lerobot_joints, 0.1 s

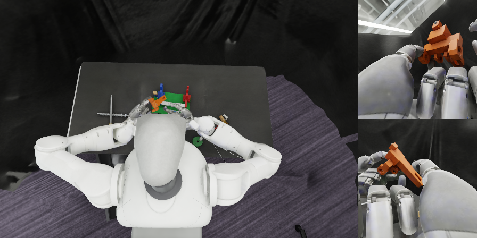R joints 34 -52 25 107 41 8 -17, 371 -12 226, 37 67 64, 10 -72 69, 29, tips -39 -80 197, -36 -115 195, -17 -77 100, 3 -78 93, 23 -84 83. L joints 72 -62 -23 113 21 9 40, 395 82 250, 31 -69 65, 60 -39 -70, 18, tips -42 81 195, -41 108 196, -20 75 101, 1 77 96, 18 80 85. Camera -9 -42 1240, 30 -2 -95, -2 -100 1
{"right_j1.pos": 33.9, "right_j2.pos": -51.8, "right_j3.pos": 24.8, "right_j4.pos": 107.3, "right_j5.pos": 40.9, "right_j6.pos": 8.5, "right_j7.pos": -17.3, "right_grip.pos": 30, "right_thumb_x.pos": -39.1, "right_thumb_y.pos": -80.2, "right_thumb_z.pos": 196.5, "right_index_x.pos": -36.2, "right_index_y.pos": -115.1, "right_index_z.pos": 195.3, "right_middle_x.pos": -17.2, "right_middle_y.pos": -77.3, "right_middle_z.pos": 99.8, "right_ring_x.pos": 2.7, "right_ring_y.pos": -78.4, "right_ring_z.pos": 93.2, "right_little_x.pos": 22.6, "right_little_y.pos": -83.7, "right_little_z.pos": 83.4, "left_j1.pos": 71.7, "left_j2.pos": -61.9, "left_j3.pos": -22.9, "left_j4.pos": 113.4, "left_j5.pos": 20.9, "left_j6.pos": 9.1, "left_j7.pos": 39.7, "left_grip.pos": 19, "left_thumb_x.pos": -42.4, "left_thumb_y.pos": 81.1, "left_thumb_z.pos": 195.4, "left_index_x.pos": -41.2, "left_index_y.pos": 108.2, "left_index_z.pos": 195.7, "left_middle_x.pos": -19.7, "left_middle_y.pos": 74.9, "left_middle_z.pos": 100.6, "left_ring_x.pos": 0.8, "left_ring_y.pos": 77.0, "left_ring_z.pos": 95.7, "left_little_x.pos": 18.1, "left_little_y.pos": 80.3, "left_little_z.pos": 85.4}

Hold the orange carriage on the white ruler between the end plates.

{"right_j1.pos": 33.8, "right_j2.pos": -51.8, "right_j3.pos": 24.9, "right_j4.pos": 107.3, "right_j5.pos": 40.7, "right_j6.pos": 8.5, "right_j7.pos": -17.4, "right_grip.pos": 31, "right_thumb_x.pos": -39.3, "right_thumb_y.pos": -80.4, "right_thumb_z.pos": 196.5, "right_index_x.pos": -35.9, "right_index_y.pos": -114.2, "right_index_z.pos": 195.0, "right_middle_x.pos": -17.2, "right_middle_y.pos": -77.3, "right_middle_z.pos": 99.8, "right_ring_x.pos": 2.7, "right_ring_y.pos": -78.4, "right_ring_z.pos": 93.2, "right_little_x.pos": 22.6, "right_little_y.pos": -83.7, "right_little_z.pos": 83.4, "left_j1.pos": 67.5, "left_j2.pos": -61.5, "left_j3.pos": -19.1, "left_j4.pos": 113.2, "left_j5.pos": 19.7, "left_j6.pos": 9.8, "left_j7.pos": 40.1, "left_grip.pos": 0, "left_thumb_x.pos": -42.5, "left_thumb_y.pos": 81.0, "left_thumb_z.pos": 195.4, "left_index_x.pos": -41.1, "left_index_y.pos": 108.0, "left_index_z.pos": 195.6, "left_middle_x.pos": -19.6, "left_middle_y.pos": 74.9, "left_middle_z.pos": 100.6, "left_ring_x.pos": 0.8, "left_ring_y.pos": 76.9, "left_ring_z.pos": 95.7, "left_little_x.pos": 18.0, "left_little_y.pos": 80.4, "left_little_z.pos": 85.3}
